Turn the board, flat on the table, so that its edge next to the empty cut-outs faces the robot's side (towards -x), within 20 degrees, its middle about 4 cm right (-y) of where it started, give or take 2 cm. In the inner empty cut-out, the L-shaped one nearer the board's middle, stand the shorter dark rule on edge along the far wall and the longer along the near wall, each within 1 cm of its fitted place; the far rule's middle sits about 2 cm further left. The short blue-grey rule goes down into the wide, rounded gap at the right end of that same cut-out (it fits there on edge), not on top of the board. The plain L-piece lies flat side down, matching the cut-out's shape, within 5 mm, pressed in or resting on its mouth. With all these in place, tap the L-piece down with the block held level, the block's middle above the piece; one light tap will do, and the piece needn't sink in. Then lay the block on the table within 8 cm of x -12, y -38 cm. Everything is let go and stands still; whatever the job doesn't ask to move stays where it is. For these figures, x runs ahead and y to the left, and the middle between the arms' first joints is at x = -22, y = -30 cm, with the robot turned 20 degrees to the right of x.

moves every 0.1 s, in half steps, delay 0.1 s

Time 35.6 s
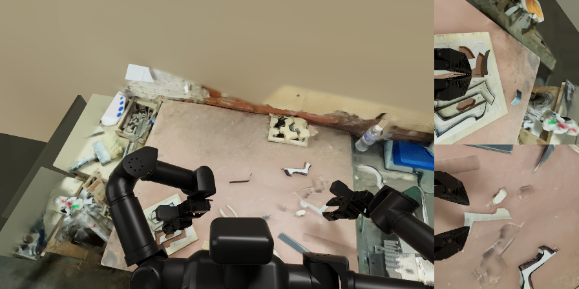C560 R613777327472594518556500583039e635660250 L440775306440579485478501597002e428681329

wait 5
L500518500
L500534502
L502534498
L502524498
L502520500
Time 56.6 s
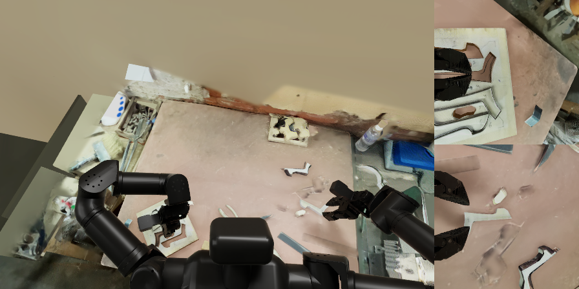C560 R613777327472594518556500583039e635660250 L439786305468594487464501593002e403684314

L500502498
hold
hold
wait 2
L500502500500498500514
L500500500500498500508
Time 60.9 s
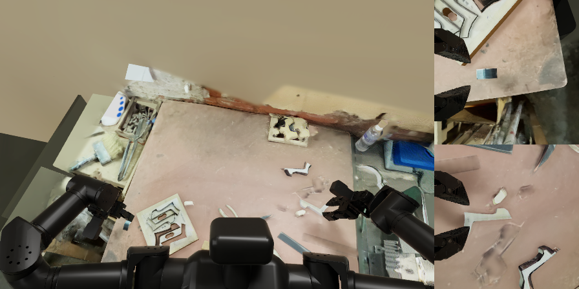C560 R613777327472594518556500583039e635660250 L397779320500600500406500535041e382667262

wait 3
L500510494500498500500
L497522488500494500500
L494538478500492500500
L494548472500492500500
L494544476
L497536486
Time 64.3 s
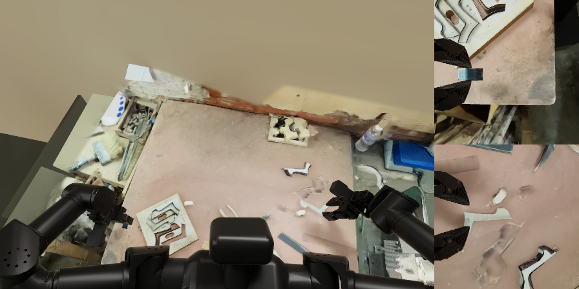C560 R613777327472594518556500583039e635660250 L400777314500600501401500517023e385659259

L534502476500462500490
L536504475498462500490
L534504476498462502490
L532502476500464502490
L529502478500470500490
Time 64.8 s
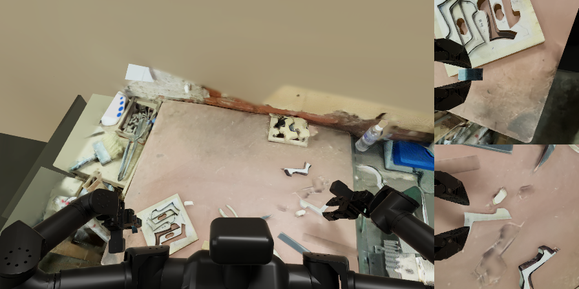C560 R613777327472594518556500583039e635660250 L409778309500600502401500483023e388654256

L521500484500478500490
L517500489500480500490
L513500491500482500490
L512500493500486500490
L510500493500488500490
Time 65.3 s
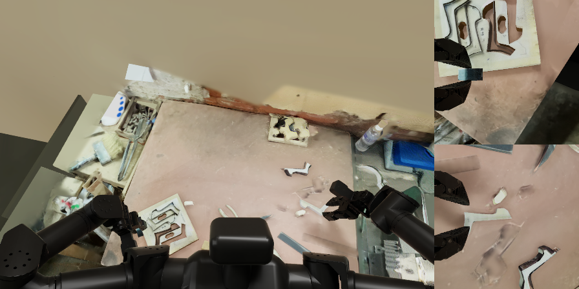C560 R613777327472594518556500583039e635660250 L414778306499600502407500464023e390652254

L510500493500490500490
L510500493500490500490
L512500495500488500490
L508500495500492500490
hold
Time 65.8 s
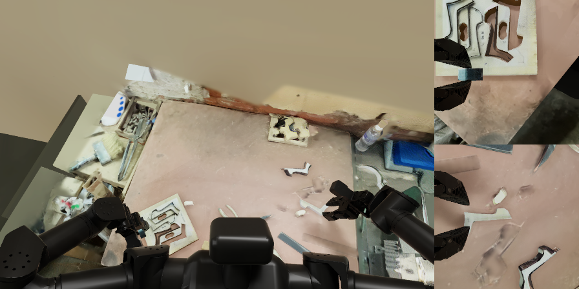C560 R613777327472594518556500583039e635660250 L416778305499600502411500455023e390651253

hold
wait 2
L500510502
L500522500
L504534498500498500490
L504538496
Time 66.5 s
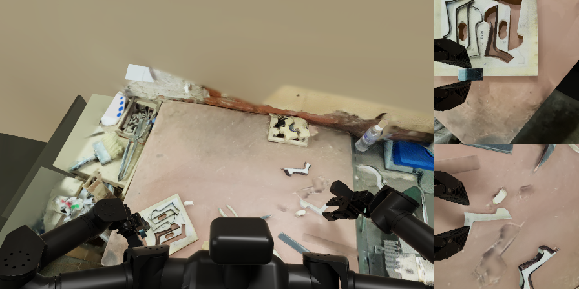C560 R613777327472594518556500583039e635660250 L416781305499600502411500454023e389653254

L504526494
L504514494
L500506500500500500514
L500504500500500500511
L500502500500500500509
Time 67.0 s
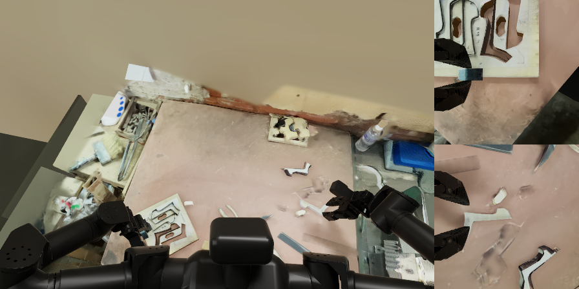C560 R613777327472594518556500583039e635660250 L417785305499600502412500453026e387656256

hold
hold
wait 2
L500488500
L500476500
L498458502
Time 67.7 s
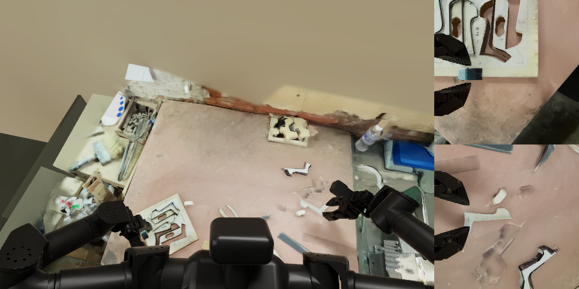C560 R613777327472594518556500583039e635660250 L417784304499600502412500453032e388655255

L500446502
L500462506
L500486506
hold
hold
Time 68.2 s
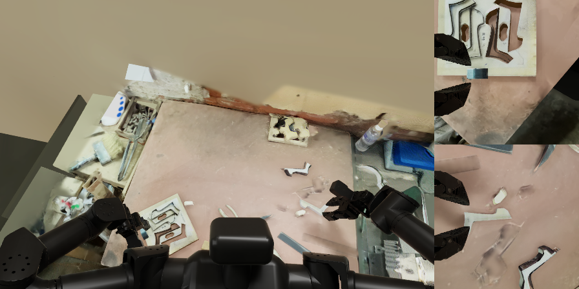C560 R613777327472594518556500583039e635660250 L417777305499600502412500453032e391650252

L486498507502504500500
L471498514502506502500
L444500524504506504500
L434500529504508502500
L432502527504508502500
L432502527504508502500
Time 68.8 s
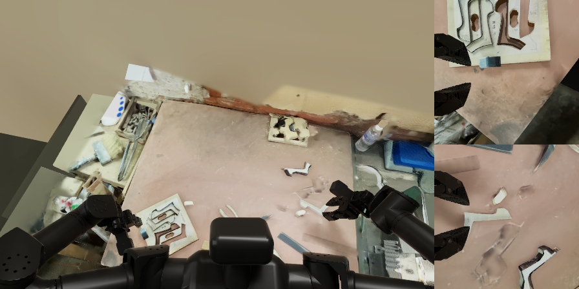C560 R613777327472594518556500583039e635660250 L406777309498600505409500459032e391650252

L432502527504510502500
L428502529504510504500
L453500519504506502500
L453500519506510502500
L441502522508516501500
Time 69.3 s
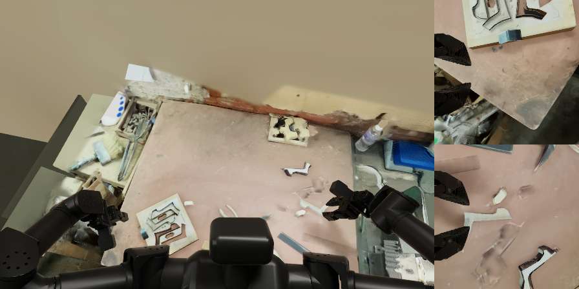C560 R613777327472594518556500583039e635660250 L391777315497600509405500468032e389653253

L430500529508516503500
L430502527512522503500
L432502525516530503500
L451502513516532501509
L470502508516532501509e506496475
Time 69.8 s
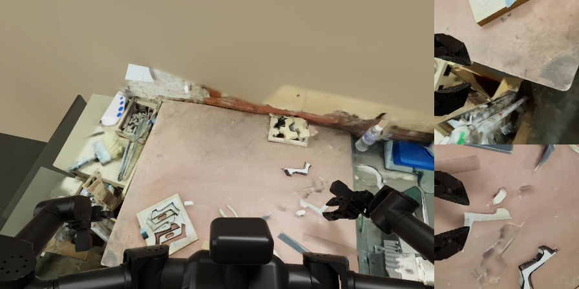C560 R613777327472594518556500583039e635660250 L375778321498598520400500490033e388656251

L492500495518532499529e512488469
L507502483516534499525
L522502476516534497518
L532502476516534495507
L538502471516532495500
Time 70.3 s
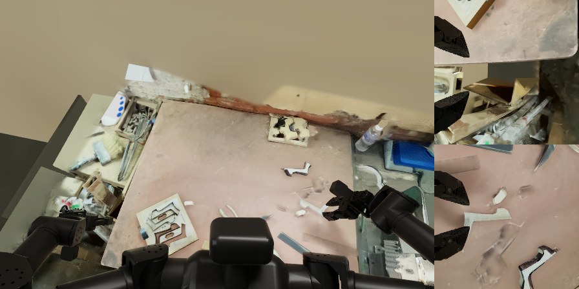C560 R613777327472594518556500583039e635660250 L375778320507593535403500522061e390654243

L542502471516532493500
L548502469515534491500
L548502469515534491500
L550502468515532491500
L550500468515532491500e499508490
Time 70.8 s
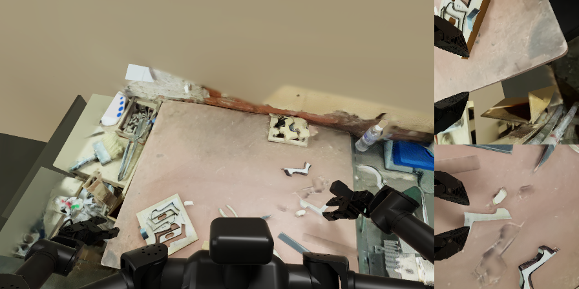C560 R613777327472594518556500583039e635660250 L387778313526587542415500552062e392655235

L548500469513534489500e496510496
L548504465511534489500
L546504471511532487500
L540502477509528487500
L527502484505520492500
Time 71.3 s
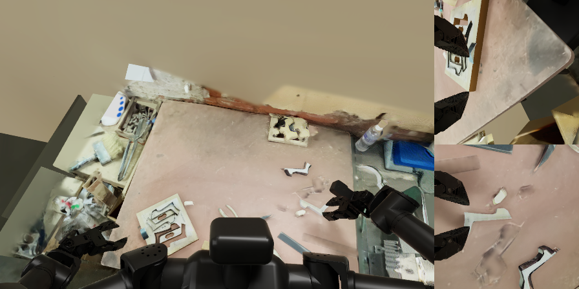C560 R613777327472594518556500583039e635660250 L400778305547578541435500576062e390659233

L523502486506516494500
L521500488506516494500
L517500491504514496500
L514500493504510496500
L512500495502508496500
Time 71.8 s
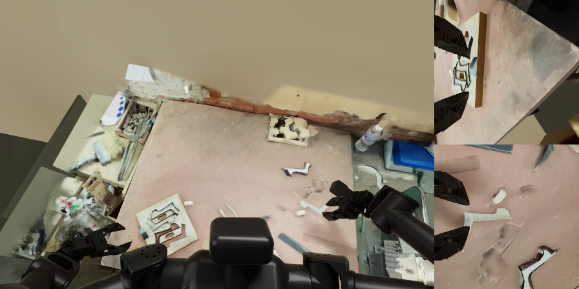C560 R613777327472594518556500583039e635660250 L406778302557574537446500584062e388663233

L508502495502506498500e495502510
L508500497502506498500
L508502493500506498500
L510502493502508498500
L508500493502506498500
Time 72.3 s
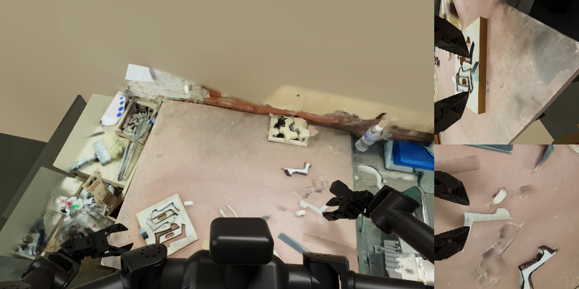C560 R613777327472594518556500583039e635660250 L409778301561571534451500587062e387665235

L504500498
hold
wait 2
L504510504
L511518507
L519534511
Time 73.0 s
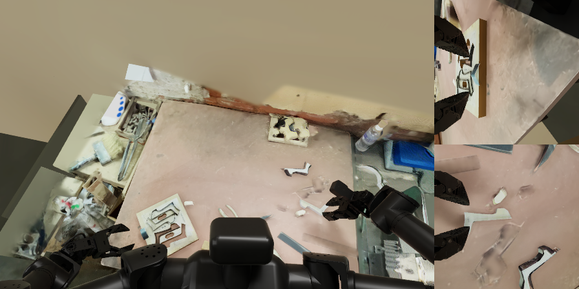C560 R613777327472594518556500583039e635660250 L410779301562571533453500588062e386666236

L527542514500502500500
L529536514
L525528512
L517518507
L512512505
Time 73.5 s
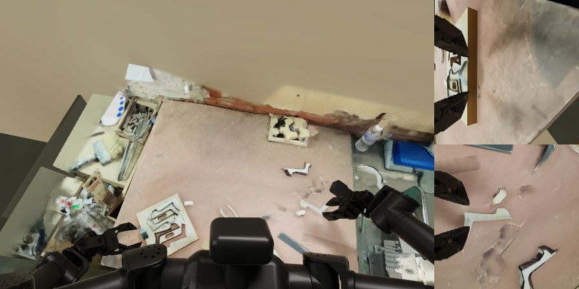C560 R613777327472594518556500583039e635660250 L415788304562571533454500589062e383671239

L504504504500500500460
L502502502500500500460
L500500500500500500460
L498498500500500500460e499500508
L500496500500500500460
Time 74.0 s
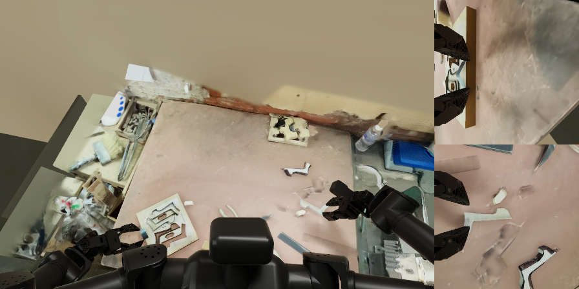C560 R613777327472594518556500583039e635660250 L416788304563571533454500589049e383672240

L498498498500500500460
L498490500
L498480500
L498462500
L498450500
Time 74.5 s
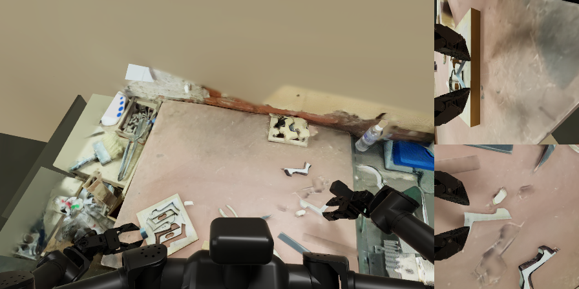C560 R613777327472594518556500583039e635660250 L416785304563570532454500589049e384670239

L498456500
L498470500
L500486498
L498494498e502490506
Le501492508
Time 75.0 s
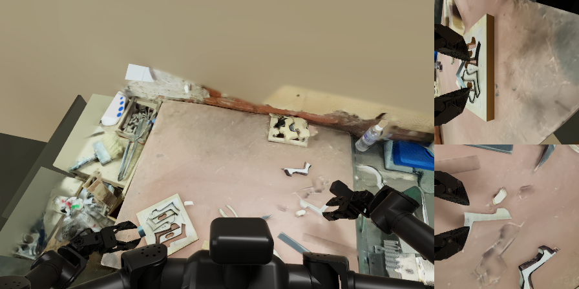C560 R613777327472594518556500583039e635660250 L416778304563570532454500589049e387664236

hold
hold
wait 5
L508500501496496504490
L516500505494494506490
L536496505489490511490
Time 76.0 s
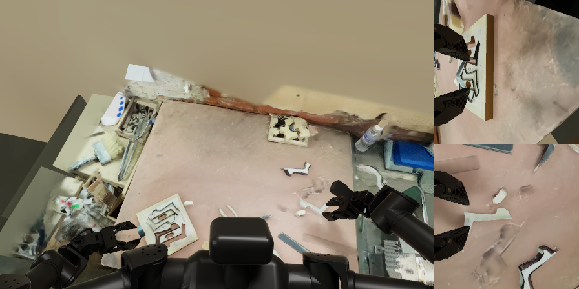C560 R613777327472594518556500583039e635660250 L416778304561572533452500588049e388661237

L547496509481486517490
L559492508477486520490
L561492508475486520490
L556494504475486518490
L552494504475486518490e510468553
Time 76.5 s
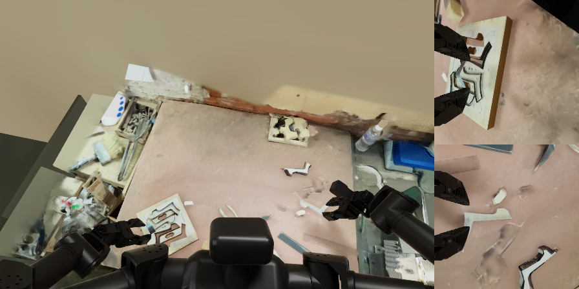C560 R613777327472594518556500583039e635660250 L425778307545585528439506579049e393651239

L546494505473486516490e501478566
L544496501471488516490
L540496505473486514490
L538496505473486512490
L533498508471486510490
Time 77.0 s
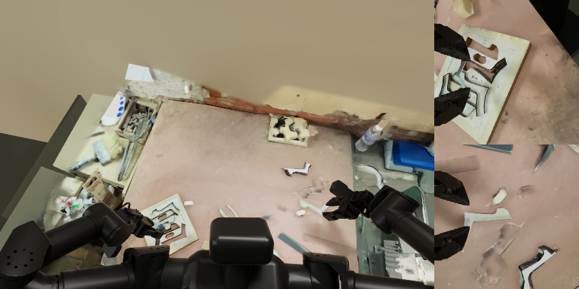C560 R613777327472594518556500583039e635660250 L435777308528595511425514564049e392647255

L531498508471484510490
L527500508470482508490
L524502504470482506490
L518504503470482506490
L516502501470480506490
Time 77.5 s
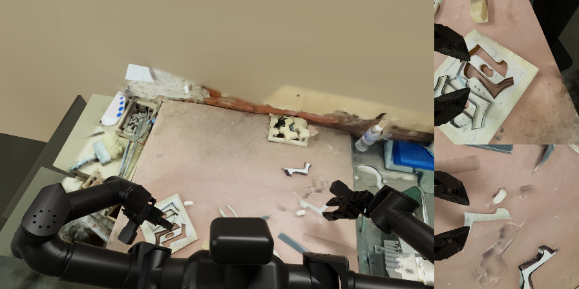C560 R613777327472594518556500583039e635660250 L442775309521597490414523545049e395649278

L514502501468480506490
L512502501468480506490
L512504501470478502490
L512504501470478500490
L512502501470476500490
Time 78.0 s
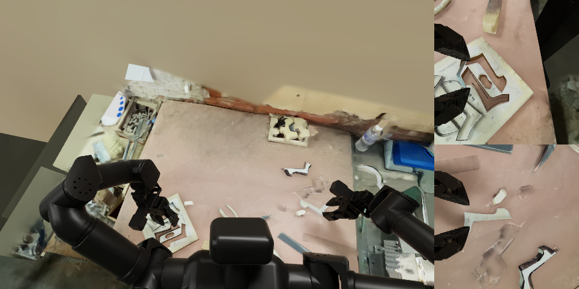C560 R613777327472594518556500583039e635660250 L447775310522592469406529520049e407648298

L512502501470476500490
L508502499470476498490
L508502501472476498490e515544545
L504504500484486499490
L504504500484486497490
